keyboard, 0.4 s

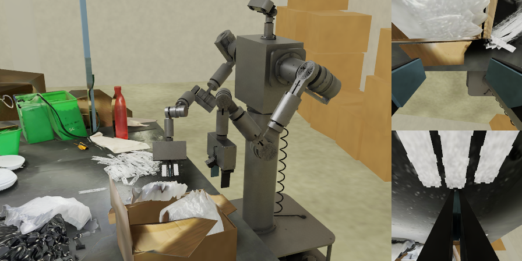R -116 858 1776, 3 94 -35, 100 0 6, 0. L 85 682 1375, -2 100 -2, -34 1 94, 82. Camera 876, 0 34 94, 100 0 0

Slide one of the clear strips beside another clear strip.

R> a4 r1 w31
